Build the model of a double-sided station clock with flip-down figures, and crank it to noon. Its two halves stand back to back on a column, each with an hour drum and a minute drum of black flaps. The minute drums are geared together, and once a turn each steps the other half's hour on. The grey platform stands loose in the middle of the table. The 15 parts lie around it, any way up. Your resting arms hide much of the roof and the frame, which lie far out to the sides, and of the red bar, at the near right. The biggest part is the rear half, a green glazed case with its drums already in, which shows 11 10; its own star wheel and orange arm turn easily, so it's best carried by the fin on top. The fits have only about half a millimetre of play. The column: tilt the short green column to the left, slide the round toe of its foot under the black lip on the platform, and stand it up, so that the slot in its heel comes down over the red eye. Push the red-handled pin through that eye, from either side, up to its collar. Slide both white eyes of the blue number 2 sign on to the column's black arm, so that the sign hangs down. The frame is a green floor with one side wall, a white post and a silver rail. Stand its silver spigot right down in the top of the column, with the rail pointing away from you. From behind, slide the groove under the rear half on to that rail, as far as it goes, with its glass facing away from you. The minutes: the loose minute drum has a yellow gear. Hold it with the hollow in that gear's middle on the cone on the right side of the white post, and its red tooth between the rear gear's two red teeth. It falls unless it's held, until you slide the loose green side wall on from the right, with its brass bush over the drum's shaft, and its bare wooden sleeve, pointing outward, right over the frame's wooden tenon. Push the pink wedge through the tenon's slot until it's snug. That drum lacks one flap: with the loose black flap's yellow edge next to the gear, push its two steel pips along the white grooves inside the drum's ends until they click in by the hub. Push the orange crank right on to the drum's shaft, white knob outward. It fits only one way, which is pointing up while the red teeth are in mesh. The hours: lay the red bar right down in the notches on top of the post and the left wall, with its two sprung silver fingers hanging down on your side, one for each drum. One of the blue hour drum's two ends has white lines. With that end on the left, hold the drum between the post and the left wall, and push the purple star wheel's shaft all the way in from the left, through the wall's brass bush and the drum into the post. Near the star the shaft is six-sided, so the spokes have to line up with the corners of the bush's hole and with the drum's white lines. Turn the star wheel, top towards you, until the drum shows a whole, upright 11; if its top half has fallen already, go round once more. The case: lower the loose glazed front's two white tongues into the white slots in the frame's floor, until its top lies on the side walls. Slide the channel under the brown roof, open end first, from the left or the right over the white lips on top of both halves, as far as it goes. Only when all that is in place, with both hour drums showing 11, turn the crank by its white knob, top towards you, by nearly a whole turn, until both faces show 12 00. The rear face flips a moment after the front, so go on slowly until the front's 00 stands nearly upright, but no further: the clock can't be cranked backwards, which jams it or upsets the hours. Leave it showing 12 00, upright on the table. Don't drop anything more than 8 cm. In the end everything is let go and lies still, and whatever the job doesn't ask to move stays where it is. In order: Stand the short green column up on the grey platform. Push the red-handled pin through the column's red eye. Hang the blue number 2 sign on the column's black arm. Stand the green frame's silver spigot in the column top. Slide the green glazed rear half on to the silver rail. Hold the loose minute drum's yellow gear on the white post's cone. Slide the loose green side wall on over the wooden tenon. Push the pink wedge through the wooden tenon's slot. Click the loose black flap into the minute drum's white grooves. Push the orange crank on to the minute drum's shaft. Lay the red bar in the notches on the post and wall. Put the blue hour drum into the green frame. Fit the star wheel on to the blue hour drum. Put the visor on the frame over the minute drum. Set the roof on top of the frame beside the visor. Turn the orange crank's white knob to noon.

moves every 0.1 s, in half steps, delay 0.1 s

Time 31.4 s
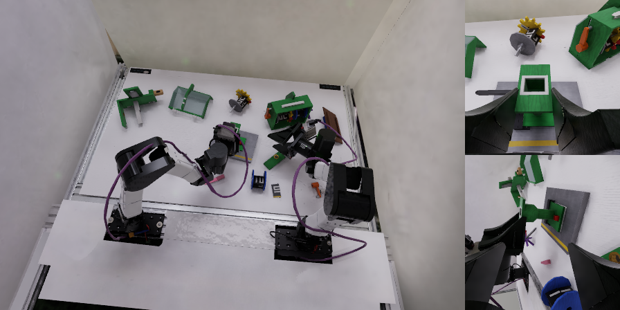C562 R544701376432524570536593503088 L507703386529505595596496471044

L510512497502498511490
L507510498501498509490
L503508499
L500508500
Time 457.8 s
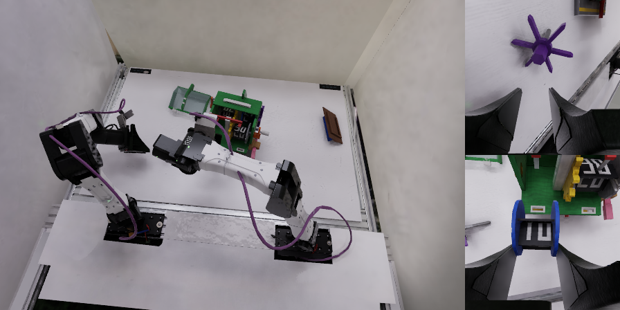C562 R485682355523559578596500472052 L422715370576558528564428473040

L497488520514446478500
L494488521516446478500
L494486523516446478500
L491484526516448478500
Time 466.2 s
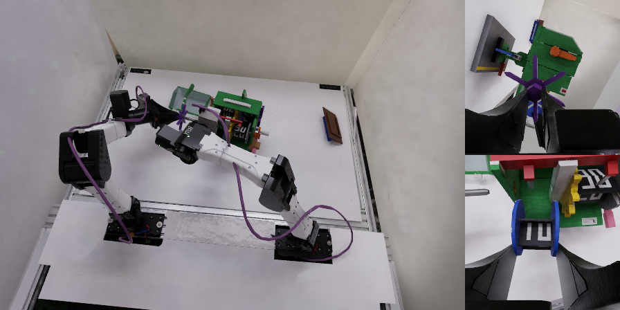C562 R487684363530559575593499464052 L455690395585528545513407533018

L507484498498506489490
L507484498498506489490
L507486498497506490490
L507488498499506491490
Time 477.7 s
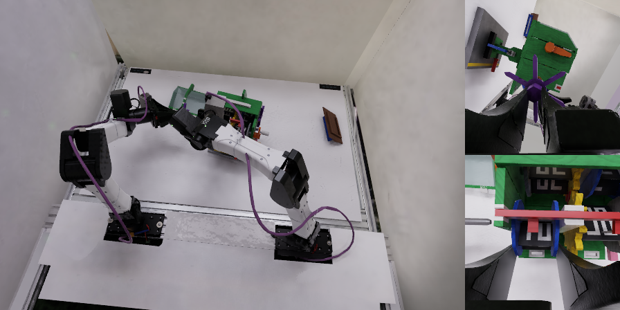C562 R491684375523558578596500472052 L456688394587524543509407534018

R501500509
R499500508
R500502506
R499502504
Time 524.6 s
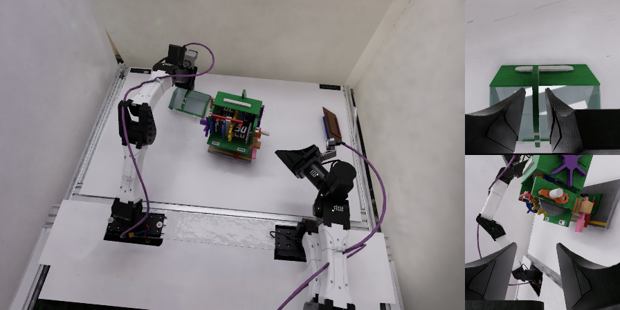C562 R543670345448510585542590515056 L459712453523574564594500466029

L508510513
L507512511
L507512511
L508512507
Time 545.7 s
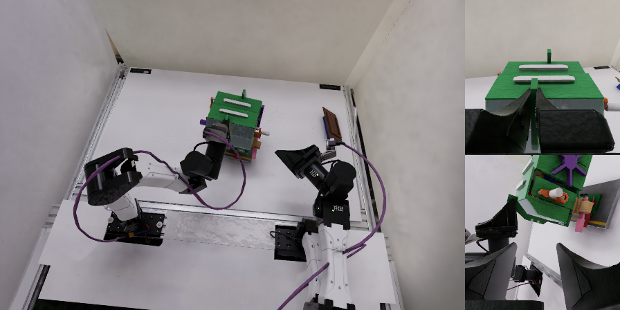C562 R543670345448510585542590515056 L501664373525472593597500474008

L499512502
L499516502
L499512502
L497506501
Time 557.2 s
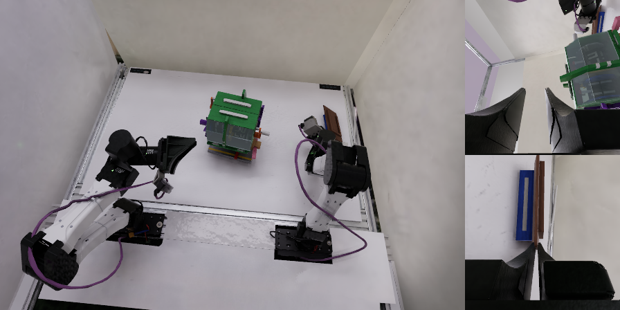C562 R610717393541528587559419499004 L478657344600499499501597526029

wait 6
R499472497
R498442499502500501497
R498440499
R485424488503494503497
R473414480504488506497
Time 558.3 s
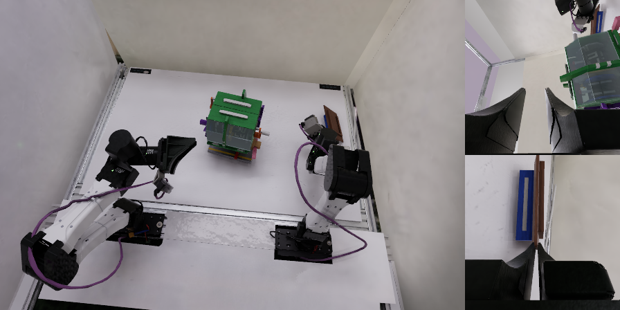C562 R610714392540531586559420501004 L478657344600499499501597526029

R463406472505484508497
R455408460505480510497
R448430449499478515497
R442452443492476516497
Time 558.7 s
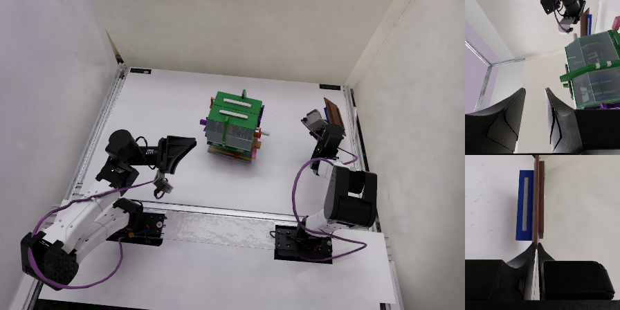C562 R606698388533528590560420502004 L478657344600499499501597526029

R455476454492482516497
R453478453491482518497
R450480450489480519497
R443470441488478521497
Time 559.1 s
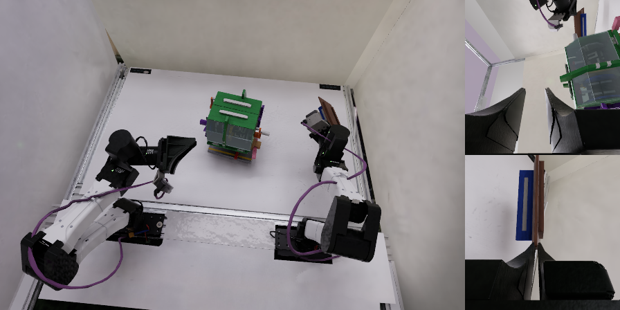C562 R599691381523532592563423510004 L478657344600499499501597526029

R454466456496484518497
R454458458496482518497
R453452460496480518497
R445436452496478518497
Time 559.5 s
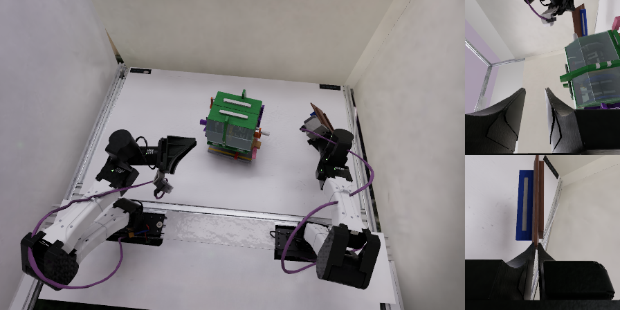C562 R593688373512538592567428521004 L478657344600499499501597526029

R455434467503482514497
R451432465503482514497
R447444459498480516497
R439438450496476518497
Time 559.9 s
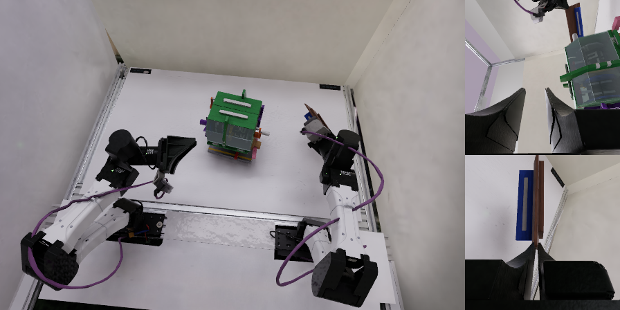C562 R587681367503539592568432527004 L478657344600499499501597526029

R452440462499480515497
R448438460501480515497
R446444455497478514497
R439438446497476514497
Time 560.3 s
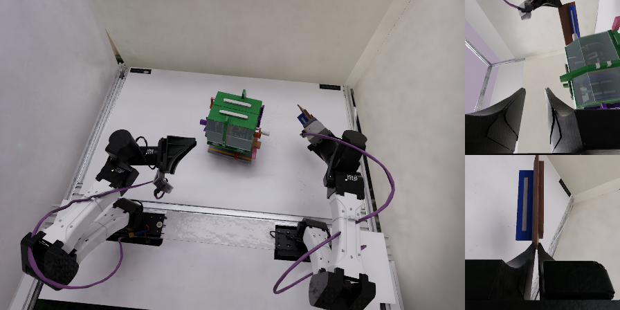C562 R581673361492541591568436535004 L478657344600499499501597526029

R449442458500480511497
R448440456500478511497
R444446454498476512497
R437436445498472512497
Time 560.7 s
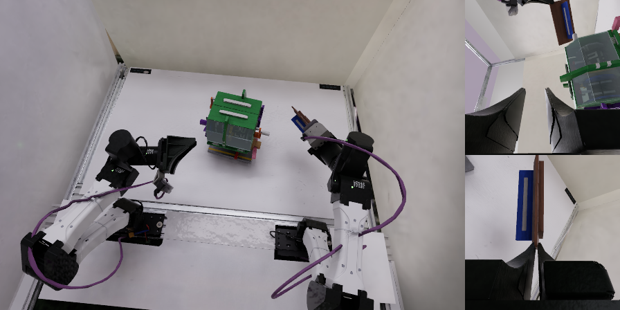C562 R575666354484542589568439541004 L478657344600499499501597526029

R447448458498476510497
R442444456499474508497
R437446452498472510497
R429434445498468510497
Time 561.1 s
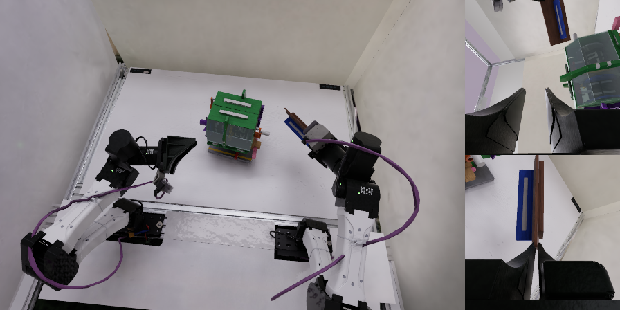C562 R569658348474542587566442548004 L478657344600499499501597526029

R443448458498474510497
R441450457497472509497
R436454458493472512497
R428444453493468514497
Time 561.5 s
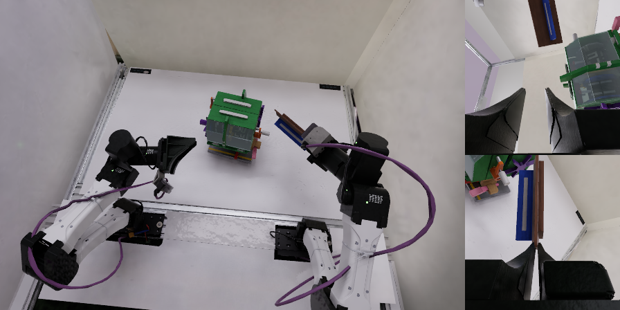C562 R561650341463541583562444555004 L478657344600499499501597526029

R443454464496474511497
R440458466493474514497
R433462467488472517497
R423456466487468519497
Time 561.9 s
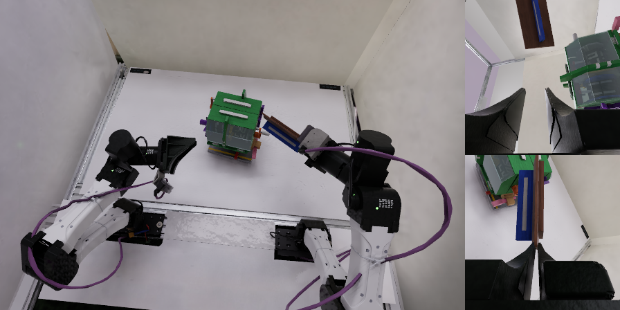C562 R553643336451541577555446564004 L478657344600499499501597526029

R414462478486466521497
R410478489484468522497
R424488498483474517497
R427496519485478518497
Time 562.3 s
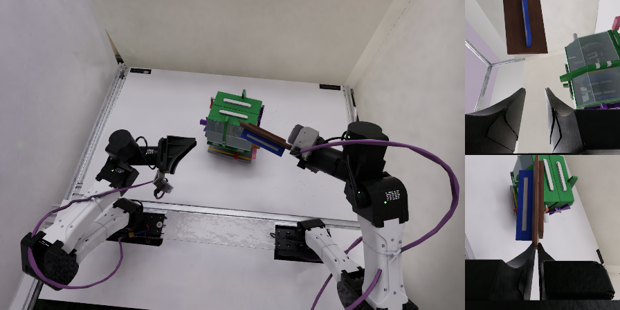C562 R540640332433542561543455578004 L478657344600499499501597526029

R430496536489482517497
R426496541493480519497
R435496532496480518497
R441502528495482515497
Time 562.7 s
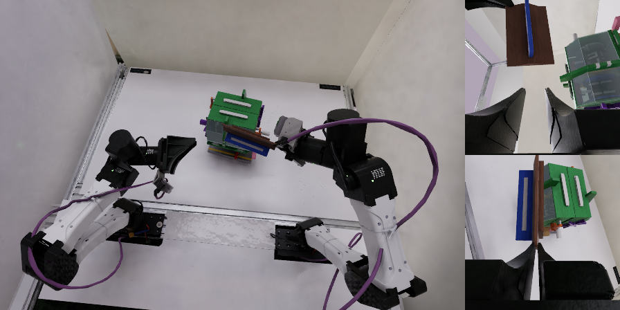C562 R531642336426544551537464586004 L478657344600499499501597526029

R447498523496482516497
R445500518496482516497
R448498513498482516497
R454496511497484514497
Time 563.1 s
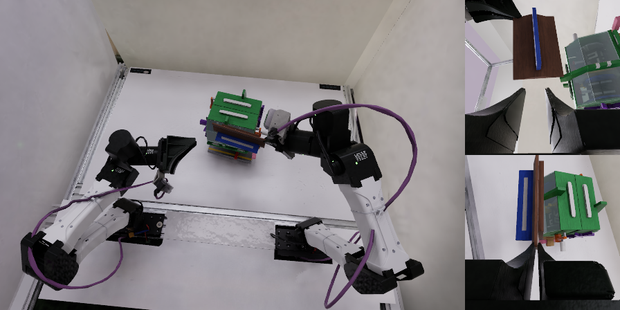C562 R525646340422544544533469589004 L478657344600499499501597526029

R461494509498486512497
R463492508498486512497
R466492505498488512497
R465492502498488512497
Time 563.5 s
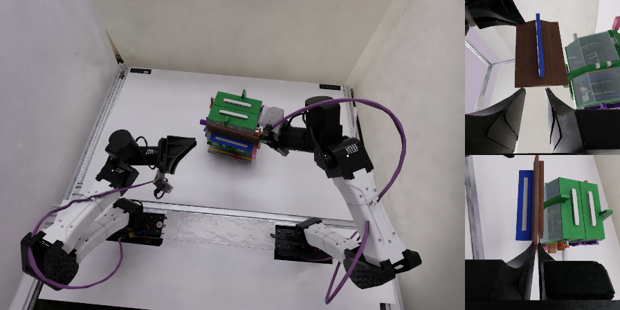C562 R521647342419544540530471591004 L478657344600499499501597526029

R465494502498488512497
R470496500498488510497
R477496500498490510497
R480494497499492508497
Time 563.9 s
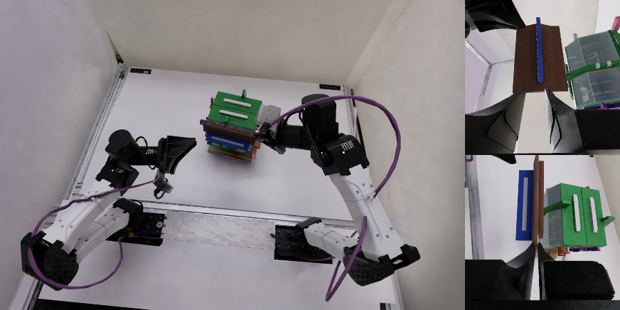C562 R519647343418542538527472592004 L478657344600499499501597526029

R482492496499494508497
R484494496499494508497
R484494496499494508497
R486494497498494506497
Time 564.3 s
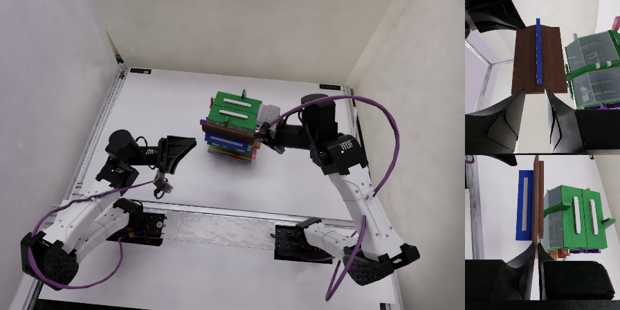C562 R518647343417541537527472592004 L478657344600499499501597526029

R491494497
R494494498
R498494499
R500494500
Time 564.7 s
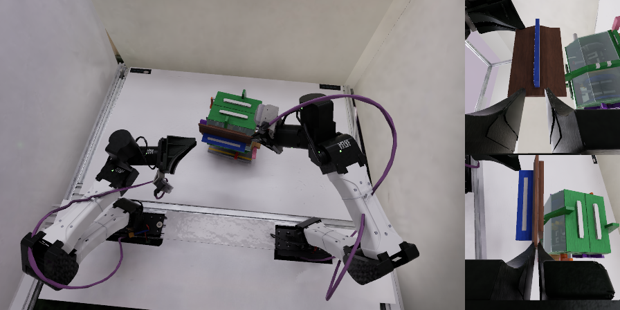C562 R517647343415540534525474593004 L478657344600499499501597526029

R500494500
R500494500
R502494501
R502494501
R502494501
R502494501
R502496501
hold
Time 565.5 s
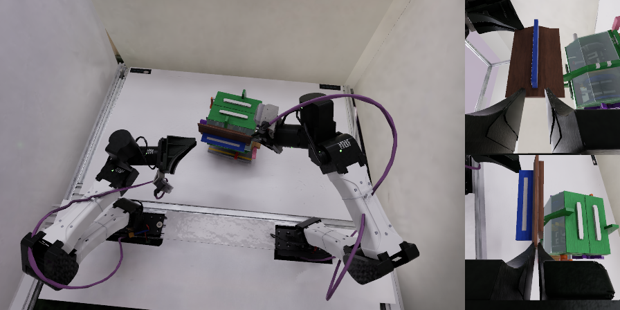C562 R516646343415540534525474593004 L478657344600499499501597526029

hold
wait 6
L510496502500498500500
L521492501502496501500
L531490503
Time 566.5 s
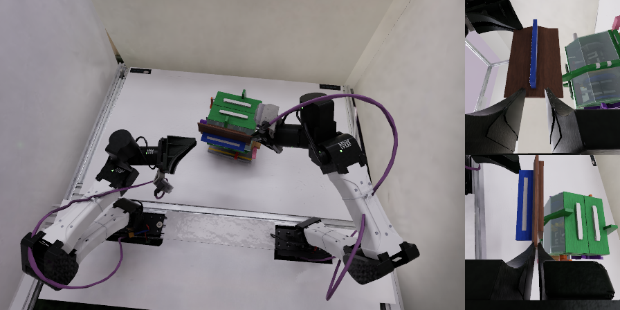C562 R516646343415539534525474593004 L479657344600499499501597526029

L537490505
L536498513499492502500
L534502517499492502500
L535496515503492499500
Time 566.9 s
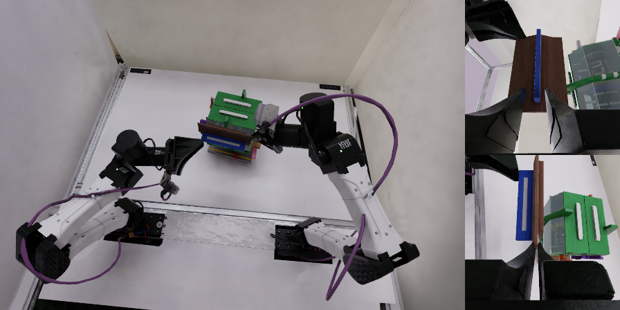C562 R516646343415539534525474593004 L485656342600500498501597525029

L533492514505492498500
L523486513508494496500
L519482511508494496500
L518480509508494495500
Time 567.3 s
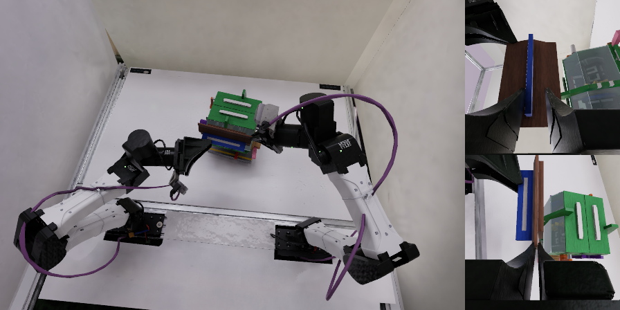C562 R516646343415540534525474593004 L490659343600502499498597522029

L522478504508496495500
L516482504508498495500
L514482507508498496500
L514480507508496495500
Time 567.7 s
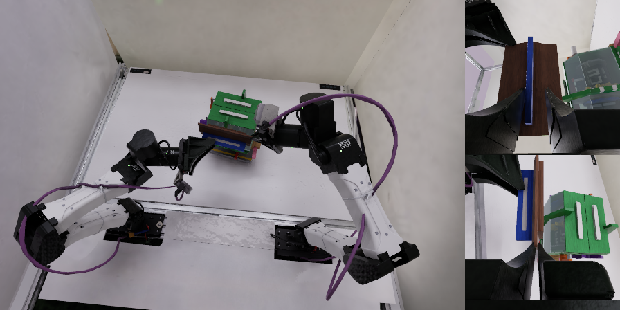C562 R516646343415540534525474593004 L493659344600502500498597523029

L518480504508498495500
L518484502508498495500
L514482503508498495500
L507480505508498495500
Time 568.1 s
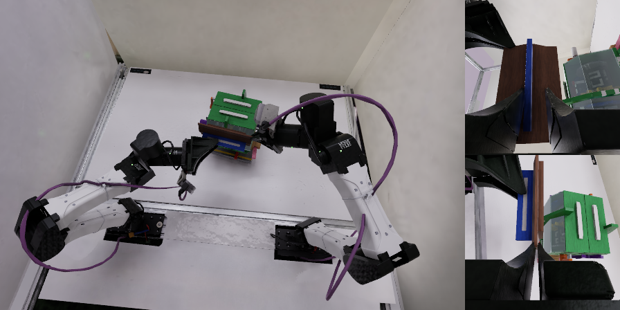C562 R516646343415540534525474593004 L495659344600502500498597523029

L503478503508498495500
L501480503508498495500
L501480503508500495500
L502482501508500496500
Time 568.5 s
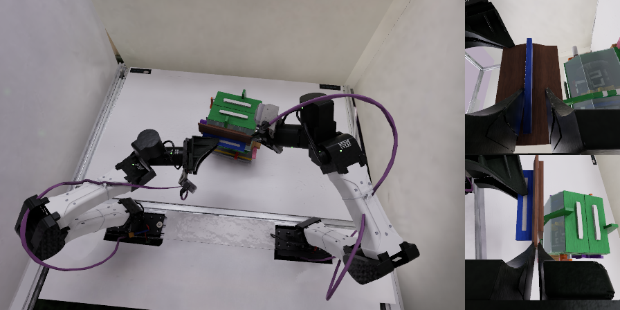C562 R516646343415540534525474593004 L496658344600502501498597523029

L502484501506500496500
L500490500
hold
hold
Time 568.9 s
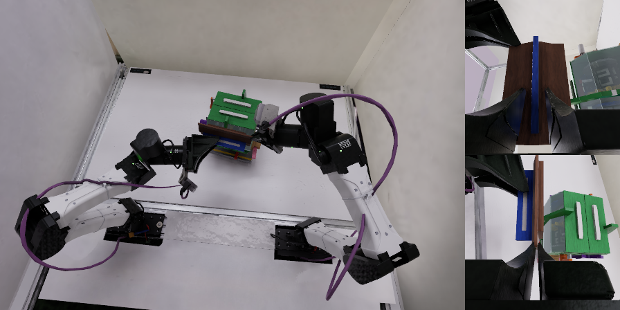C562 R516646343415540534525474593004 L496656344600500501500597526029

hold
L500504500
L500504500
L500504500
L500504500
L500504500
L500504500
L500504500
L500504500
L500504500
L500504500
L500504500
L500504500
hold
L500504500
L503508499
L504510499
L504510499
L502508501
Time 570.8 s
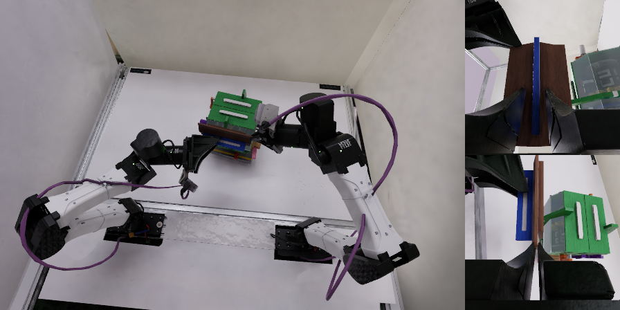C562 R516646343415540534525474593004 L496656344600500501500597526029

L499506502
L500504500
L500504500
L500504500
hold
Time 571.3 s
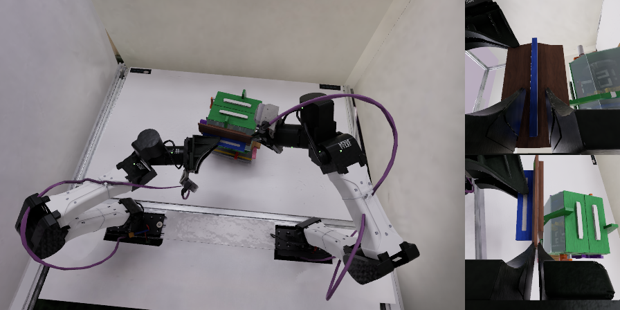C562 R516646343415540534525474593004 L496657344600500501500597526029

hold
hold
hold
L500500500500500500470
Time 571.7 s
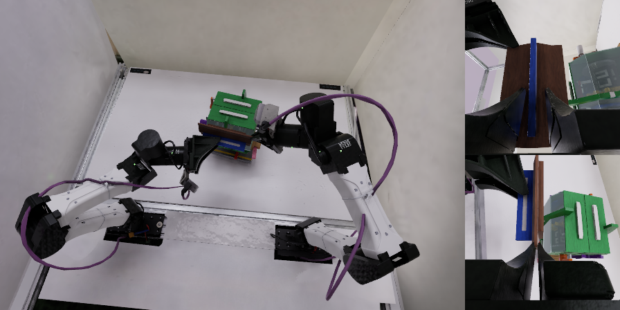C562 R516646343415540534525474593004 L496657344600500501500597526029

L500500500500500500470
L500502500500500500482
L500502500499500502493
L500502500499500502493
